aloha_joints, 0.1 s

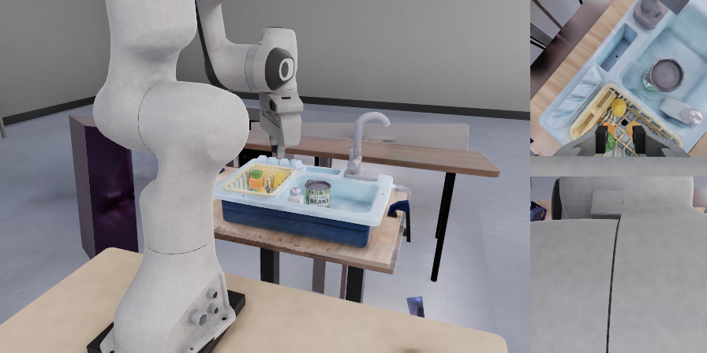R joints -10 -3 9 -152 1 149 93, 421 -7 154, 0 0 -100, -77 -64 0, 27. Camera -474 -352 467, 85 36 -37, 39 -92 -1
[-0.168, -0.059, 0.154, -2.658, 0.025, 2.603, 1.627, 0.34]

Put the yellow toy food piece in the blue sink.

[-0.173, -0.044, 0.158, -2.650, 0.015, 2.607, 1.634, 0.35]
